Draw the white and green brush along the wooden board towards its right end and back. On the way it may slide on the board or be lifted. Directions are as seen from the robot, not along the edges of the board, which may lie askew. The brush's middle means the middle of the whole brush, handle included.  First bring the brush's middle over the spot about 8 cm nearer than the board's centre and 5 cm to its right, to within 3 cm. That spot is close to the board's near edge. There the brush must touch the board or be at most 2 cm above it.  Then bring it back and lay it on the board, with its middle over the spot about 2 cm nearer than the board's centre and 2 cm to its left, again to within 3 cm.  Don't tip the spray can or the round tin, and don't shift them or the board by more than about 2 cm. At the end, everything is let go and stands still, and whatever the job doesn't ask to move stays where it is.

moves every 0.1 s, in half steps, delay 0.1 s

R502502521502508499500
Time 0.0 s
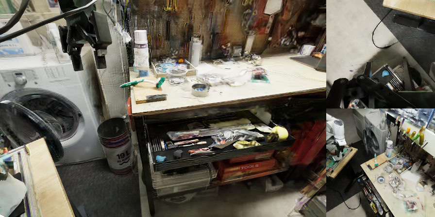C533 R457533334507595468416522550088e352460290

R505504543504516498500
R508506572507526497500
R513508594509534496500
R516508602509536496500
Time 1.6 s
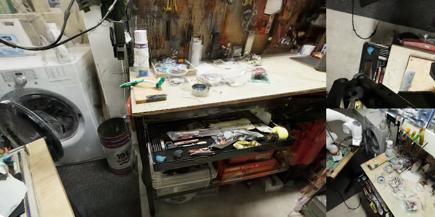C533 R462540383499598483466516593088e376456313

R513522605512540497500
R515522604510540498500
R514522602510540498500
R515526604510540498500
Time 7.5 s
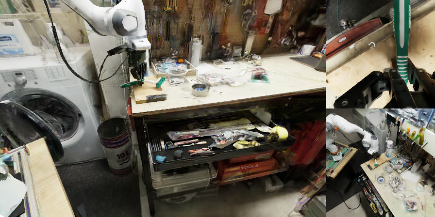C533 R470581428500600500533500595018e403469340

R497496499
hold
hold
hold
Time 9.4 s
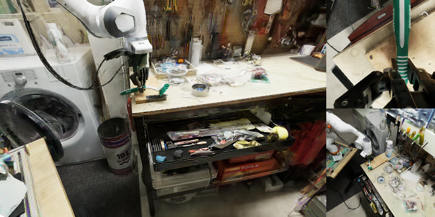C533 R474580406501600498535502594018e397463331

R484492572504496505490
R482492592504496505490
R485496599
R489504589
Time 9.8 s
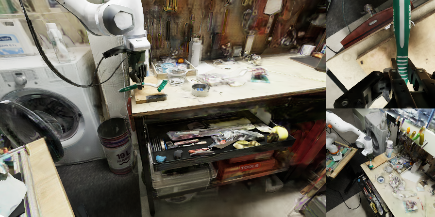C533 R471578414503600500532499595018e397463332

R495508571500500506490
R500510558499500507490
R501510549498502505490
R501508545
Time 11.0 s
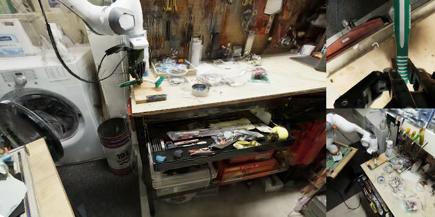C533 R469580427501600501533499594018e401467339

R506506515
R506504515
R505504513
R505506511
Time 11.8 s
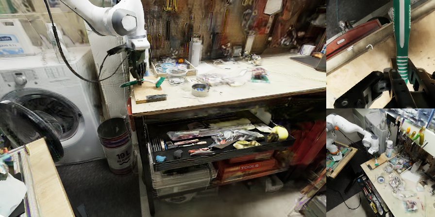C533 R470581429500600499533501594018e403469341

R500498496
R500498496
R498498496
R497498497
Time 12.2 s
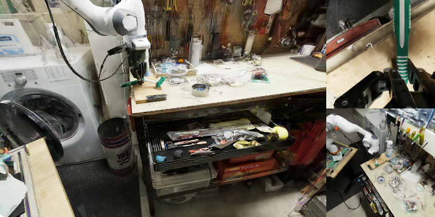C533 R470581429500600499533501594018e403469341

R497498497
R497498497
R498498496
R498498496
R498498496
R498498496
R498498496
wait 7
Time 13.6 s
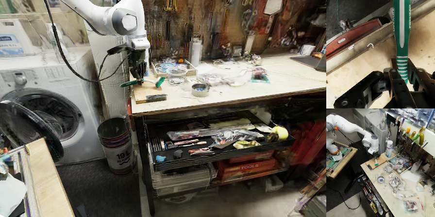C533 R470581429500600499533501594018e403469341

R500500500500498500540
R501500502500498500540
R501500502500498500540
R501500502500498500540
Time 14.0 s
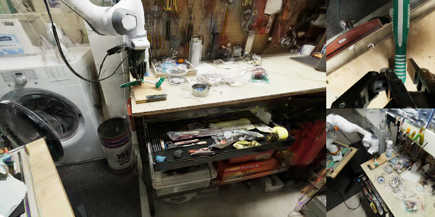C533 R470581429500600499533501594036e403469341

R501492502500498500540
R501484502500498500540
R501448502500498500534
R501418502501498502525
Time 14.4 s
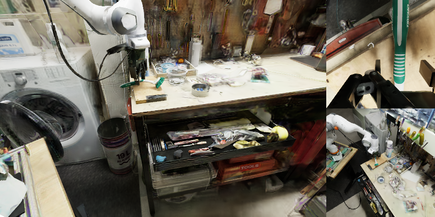C533 R470579429500600499533501594072e402468340

R501388502501498502516
R500374504501500502507
R499392507
R499416509
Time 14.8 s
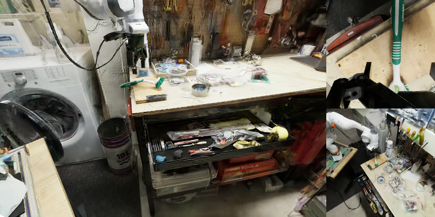C533 R470562428502600498533501594088e398465337

R498454512
R499484513502498506500
R497500514502498506500
R497506514502498506500
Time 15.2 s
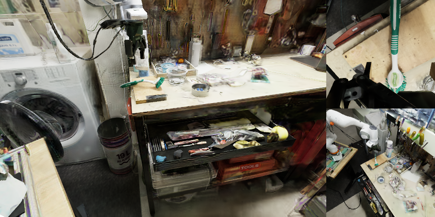C533 R470555427502600498533501594088e397464335

R497506514502500506500
R497506514502500506500
R500506515504500505500
R500504515
R502502510
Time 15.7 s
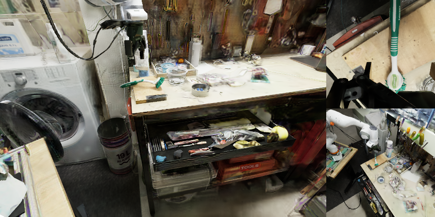C533 R469556428500600499533501594088e397464335

R503500507
R503500503
hold
hold
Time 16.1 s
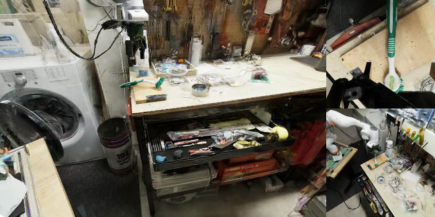C533 R470556429500600500533500594088e398465336

hold
hold
hold
hold
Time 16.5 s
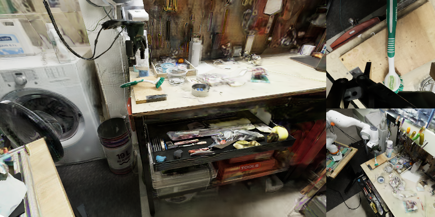C533 R470556429500600500533500594088e398465336

hold
hold
hold
hold
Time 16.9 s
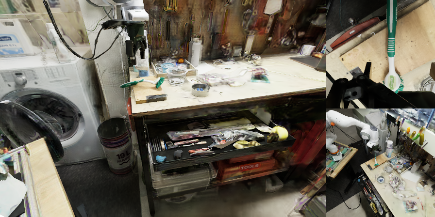C533 R470556429500600500533500594088e398465336

hold
hold
hold
hold
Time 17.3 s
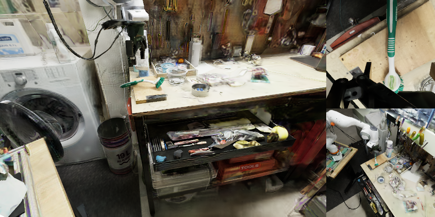C533 R470556429500600500533500594088e398465336

done
